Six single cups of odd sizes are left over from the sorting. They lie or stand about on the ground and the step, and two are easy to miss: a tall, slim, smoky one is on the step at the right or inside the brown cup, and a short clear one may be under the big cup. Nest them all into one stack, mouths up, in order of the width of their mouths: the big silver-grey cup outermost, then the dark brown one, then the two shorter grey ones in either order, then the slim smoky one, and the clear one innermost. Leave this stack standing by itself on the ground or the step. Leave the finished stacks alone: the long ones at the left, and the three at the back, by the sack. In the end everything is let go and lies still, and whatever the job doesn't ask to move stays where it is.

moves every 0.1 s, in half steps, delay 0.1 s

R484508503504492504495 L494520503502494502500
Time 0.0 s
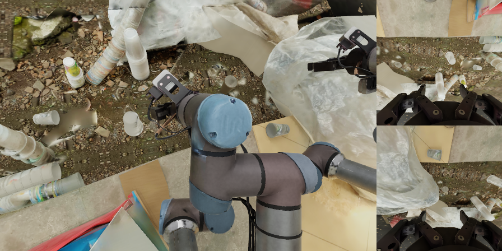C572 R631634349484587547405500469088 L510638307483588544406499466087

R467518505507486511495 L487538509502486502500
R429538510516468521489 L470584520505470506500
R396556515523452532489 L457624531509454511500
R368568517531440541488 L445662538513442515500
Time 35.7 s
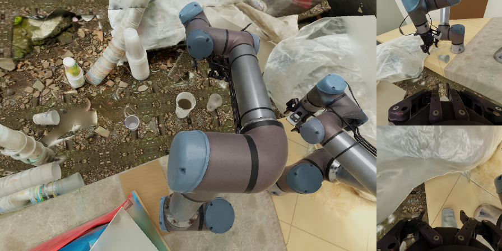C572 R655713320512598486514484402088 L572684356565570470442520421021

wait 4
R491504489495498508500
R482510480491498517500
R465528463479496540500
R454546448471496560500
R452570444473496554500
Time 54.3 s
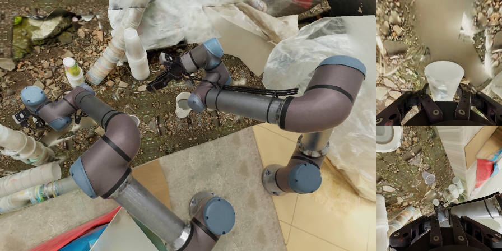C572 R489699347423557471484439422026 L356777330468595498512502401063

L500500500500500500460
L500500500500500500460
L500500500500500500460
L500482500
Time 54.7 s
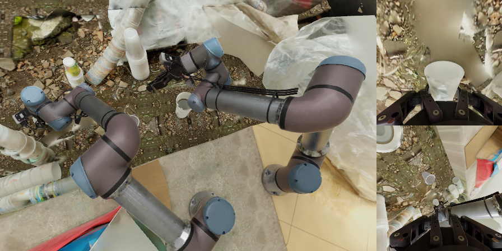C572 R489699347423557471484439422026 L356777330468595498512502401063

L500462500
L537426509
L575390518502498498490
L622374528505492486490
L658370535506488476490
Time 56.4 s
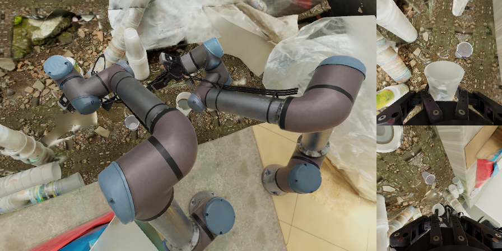C572 R489699347423557471484439422026 L434730341509599506534502406063

L711424493503494490490
L700434488502498494490
L662448487
L628460486
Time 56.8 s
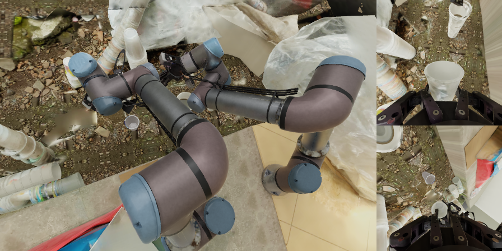C572 R489699347423557471484439422026 L458722340514599507536502407063

L585474491
L551484494
L528490496
L514494499
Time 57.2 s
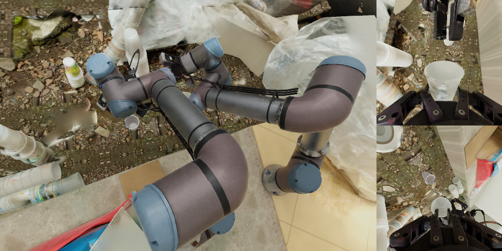C572 R489699347423557471484439422026 L468719339514599507536502407063

L508496499
L504496500
L504496500
L504496500
L502498500
R486512495498498500500
R471522492
R449540482496496502500
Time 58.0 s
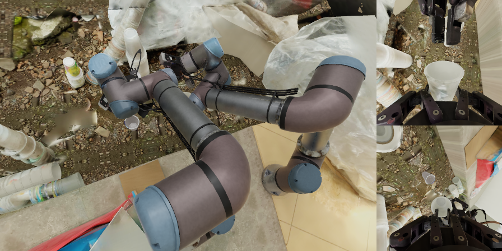C572 R488700347423557471484439422026 L469719339514599508536502407063

R430554474496494502500
R428556472496496502500
R428554472
R442544477
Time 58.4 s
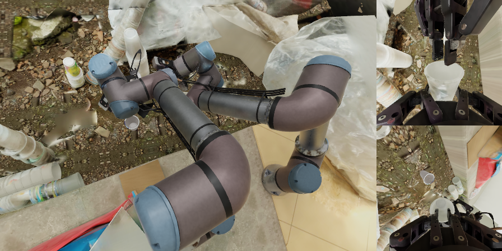C572 R480706344423556468486438423026 L469719339514599508536502407063

R455534482
R471522488498500500540
R481514492500500500540
R488508497500500500540
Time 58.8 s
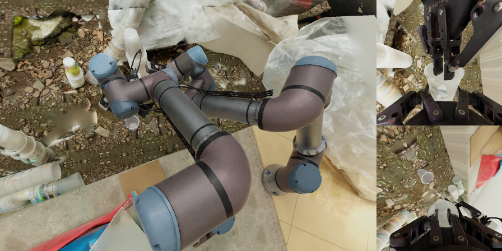C572 R476709342423556468487437423026 L469719339514599508536502407063

R494506498500500498540
R496504500500500500540
R496502498500500500540
R496502498500500500540
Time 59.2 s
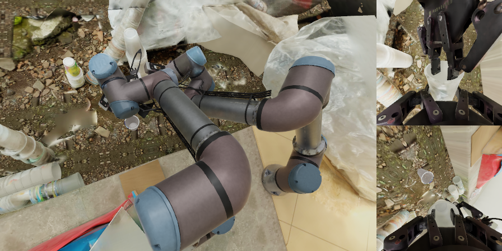C572 R475710342423556468487437423042 L469719339514599508536502407063

R496502498500500500540
R496502498500500500540
R496502498498500500540
R498502498498500500540
R498502498498500500540
R498502498498500498540 L502500500500500500524
R498502498500500498540 L502500500500500500524
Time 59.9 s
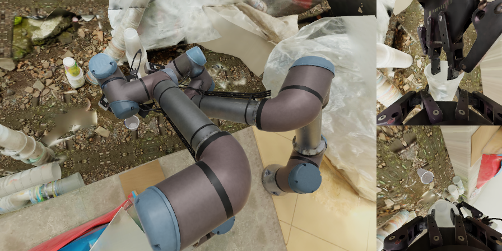C572 R475710342423556468487437423042 L469719339514599508536502407063

R498502500500500498540 L502500500500500500524
R498502500500500500540 L502500502500500500524
R498500500500500500540 L498482500500500500520
R498500500500500500540 L496466498
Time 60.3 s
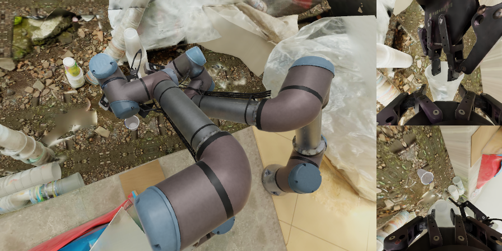C572 R475710341424556468486437423042 L469719339514599508536502407087

R512500503502500494540 L490428495
R526500504505500488540 L485396493
R561500509510500475540 L481384492
R595500514517500461540 L481380490
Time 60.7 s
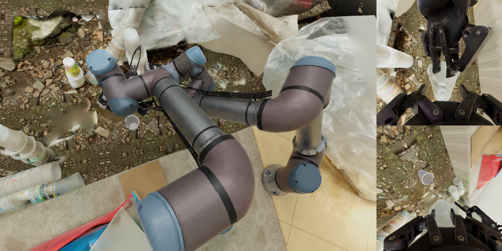C572 R477710341425559468485439423042 L468710339514599507536502407087

R631500521523502446540 L485400493
R658500525528502434540 L487420493
R678500527530502424540 L490446495
R690500528533500418540 L494468498
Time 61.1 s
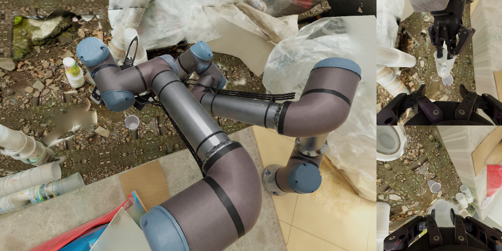C572 R492710344441577476471451418042 L466699338514599507536502407087

R696498528535500417540 L496482498
R698498528535500415540 L496490500
R690494530533500418540 L496494500
R678492529532500424540 L496496500
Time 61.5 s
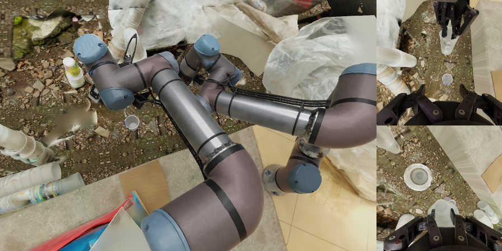C572 R515711348471595488458476413042 L466697338514599507536502407087

R645492524525500438540 L498496500
R611490519520500451540
R573492514515500469540
R544494508508500481540
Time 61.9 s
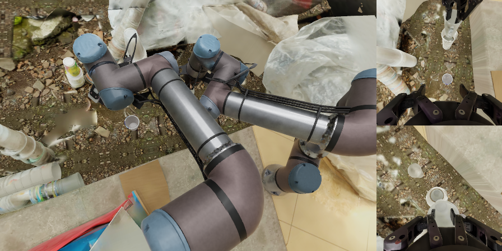C572 R532710350496600498454496411042 L466697338514599508536502407087

R522494504505500490540
R510496503502500496540
R504496502502500498540
R500498502502500500540
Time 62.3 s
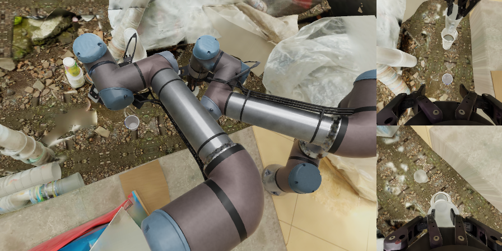C572 R535710351500600500455500411042 L466696338514599508536502407087

R500498500500500500540
R500498500500500500540
R500498500500500500540
R498524500500500500540
R498548498500500500540
R498590498500500500540
R498626498500500500540
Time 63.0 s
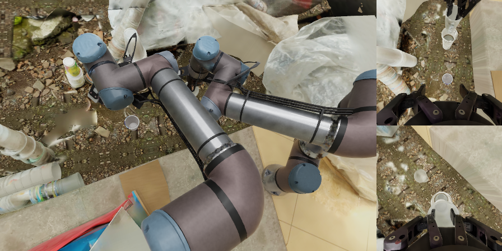C572 R535713351500600500455500411043 L466696338514599508536502407087

R498644498500502500540
R500650498500502500540
R500642498500502500540
R502630498500500500540
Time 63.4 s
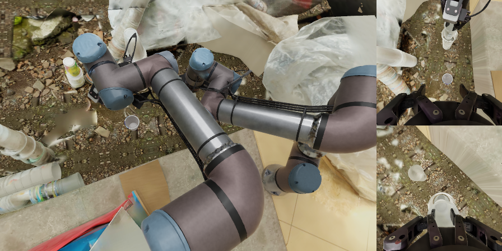C572 R534731351499600500454500411043 L466696338514599508536502407087

R502610498500500500540
R502594498500500500540
R500572498500500500540
R500556500500500500540
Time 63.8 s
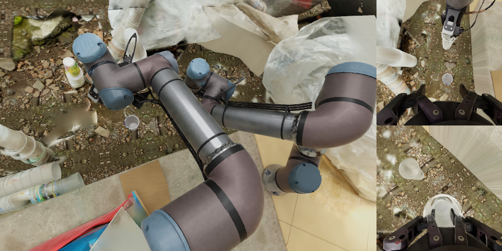C572 R534742351499600500454500411043 L466696338514599508536502407087

R500536500500500500482
R500522500500500500482
R500512500500500500482
R500506498
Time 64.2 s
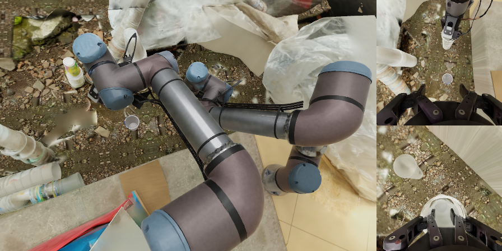C572 R534746351499600500454500411043 L466696338514599508536502407087

R500504498
hold
R500502500500500498487
hold
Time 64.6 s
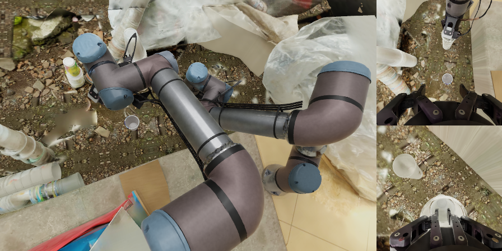C572 R534746351499600500454500411025 L466696338514599508536502407087

hold
hold
hold
hold
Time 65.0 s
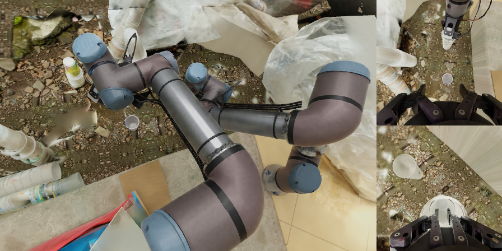C572 R534747351500600500454500411025 L466696338514599508536502407087

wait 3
R500484498
R500468498
R502426500
R502388500
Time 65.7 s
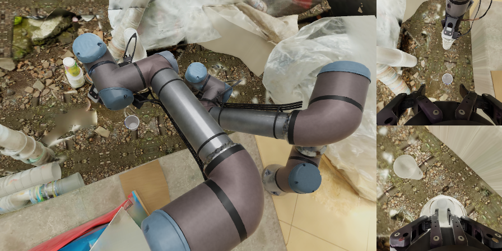C572 R535745351500600500454500411025 L466696338514599508536502407087

R543376512500506502500
R583374521500510502500
R630410533500512502500
R665448540500512500500
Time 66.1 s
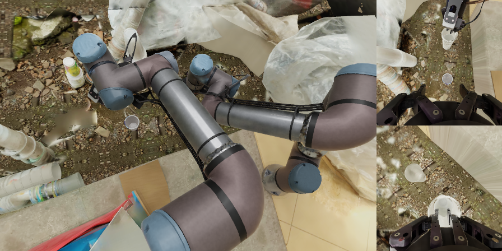C572 R540730353500600500452500412025 L466696338514599508536502407087

R683494543500512500500
R691528544500512500500
R675554541500510500500
R658568535500510500500
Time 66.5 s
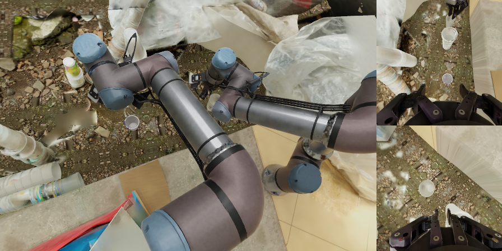C572 R561730358500600500447500415025 L466696338514599508536502407087

R620566526500508500500
R591558518
R557542509
R536526505
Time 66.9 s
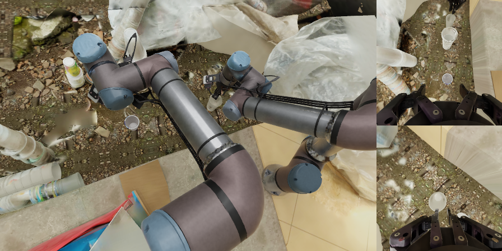C572 R575737361500600500445500417025 L466696338514599508536502407087

R520514502
R510508501
R506504500
R504504500
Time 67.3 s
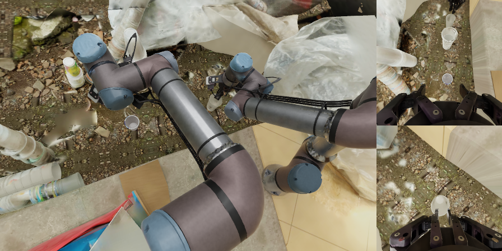C572 R577739361500600500444500417025 L466696338514599508536502407087

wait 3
R506520499
R510536499
R512564499
R512586501
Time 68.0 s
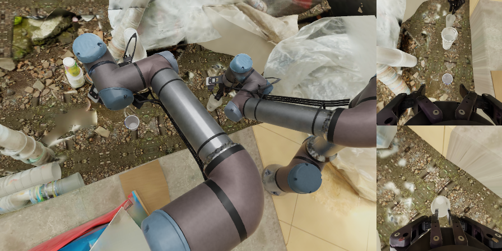C572 R578743361500600500444500417025 L466696338514599508536502407087

R510590501
R506590500
R504572500
R502556500
